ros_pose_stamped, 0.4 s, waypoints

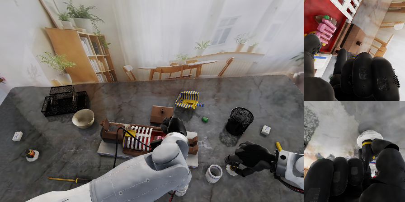R 352 -314 32, -22 44 -87, -90 -44 0, 17, tips -9 -136 214, 2 -153 194, -6 -114 116, 1 -118 100, 4 -112 83. L 454 -66 96, 16 31 -94, 96 -27 8, 43, tips -25 142 199, -13 188 192, -14 134 98, -5 130 90, 3 129 80. Camera 93 -19 711, 66 1 -75, -1 -100 -2
right_pose: {position: {x: 0.3523, y: -0.3142, z: 0.0321}, orientation: {x: -0.820, y: 0.514, z: 0.215, w: 0.132}}
right_gripper: {position: 0.0171}
right_thumb: {thumb_x: -0.0091, thumb_y: -0.1362, thumb_z: 0.2139}
right_index: {index_x: 0.0016, index_y: -0.1532, index_z: 0.1943}
right_middle: {middle_x: -0.0060, middle_y: -0.1144, middle_z: 0.1159}
right_ring: {ring_x: 0.0011, ring_y: -0.1177, ring_z: 0.0998}
right_little: {little_x: 0.0039, little_y: -0.1124, little_z: 0.0830}
left_pose: {position: {x: 0.4537, y: -0.0659, z: 0.0963}, orientation: {x: -0.779, y: -0.601, z: -0.161, w: 0.075}}
left_gripper: {position: 0.0427}
left_thumb: {thumb_x: -0.0253, thumb_y: 0.1416, thumb_z: 0.1989}
left_index: {index_x: -0.0135, index_y: 0.1884, index_z: 0.1916}
left_middle: {middle_x: -0.0136, middle_y: 0.1342, middle_z: 0.0981}
left_ring: {ring_x: -0.0049, ring_y: 0.1296, ring_z: 0.0904}
left_little: {little_x: 0.0031, little_y: 0.1285, little_z: 0.0801}

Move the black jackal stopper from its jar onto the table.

right_pose: {position: {x: 0.3512, y: -0.3146, z: 0.0272}, orientation: {x: -0.819, y: 0.515, z: 0.217, w: 0.128}}
right_gripper: {position: 0.0394}
right_thumb: {thumb_x: -0.0193, thumb_y: -0.1276, thumb_z: 0.2174}
right_index: {index_x: -0.0050, index_y: -0.1657, index_z: 0.2022}
right_middle: {middle_x: -0.0059, middle_y: -0.1144, middle_z: 0.1160}
right_little: {little_x: 0.0039, little_y: -0.1125, little_z: 0.0829}
left_pose: {position: {x: 0.4537, y: -0.0659, z: 0.0964}, orientation: {x: -0.779, y: -0.601, z: -0.161, w: 0.075}}
left_gripper: {position: 0.0423}
left_thumb: {thumb_x: -0.0257, thumb_y: 0.1411, thumb_z: 0.1991}
left_index: {index_x: -0.0137, index_y: 0.1886, index_z: 0.1917}
